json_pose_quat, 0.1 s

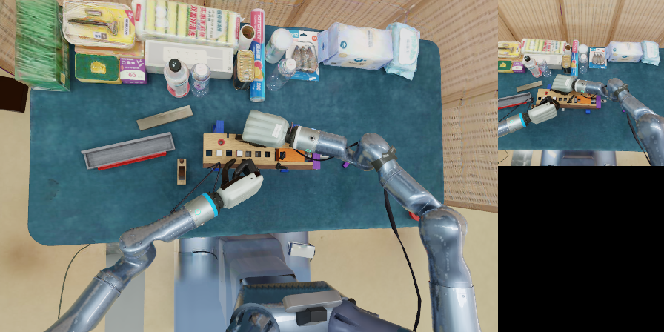R 448 88 156, -36 23 -90, 26 96 14, 0, tips -12 101 103, -34 106 135, -40 78 98, -55 78 85, -68 79 71. L 396 126 215, 75 -2 -67, -2 -100 0, 16, tips -7 99 113, 12 113 144, 17 79 86, 33 80 75, 51 81 70. Camera 352 246 948, 4 -20 -98, -1 -98 20
{"right": {"position": [0.448, 0.088, 0.156], "rotation": [0.199, -0.115, -0.969, -0.094], "gripper": 0.000, "thumb": [-0.012, 0.101, 0.103], "index": [-0.034, 0.106, 0.135], "middle": [-0.040, 0.078, 0.098], "ring": [-0.055, 0.078, 0.085], "little": [-0.068, 0.079, 0.071]}, "left": {"position": [0.396, 0.126, 0.215], "rotation": [0.004, 0.913, -0.010, 0.408], "gripper": 0.016, "thumb": [-0.007, 0.099, 0.113], "index": [0.012, 0.113, 0.144], "middle": [0.017, 0.079, 0.086], "ring": [0.033, 0.080, 0.075], "little": [0.051, 0.081, 0.070]}}

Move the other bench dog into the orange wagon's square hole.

{"right": {"position": [0.445, 0.081, 0.144], "rotation": [0.197, -0.115, -0.971, -0.077], "thumb": [-0.013, 0.101, 0.103], "index": [-0.034, 0.105, 0.135]}, "left": {"position": [0.402, 0.117, 0.204], "rotation": [0.003, 0.922, -0.009, 0.388], "gripper": 0.024, "thumb": [-0.007, 0.099, 0.112]}}
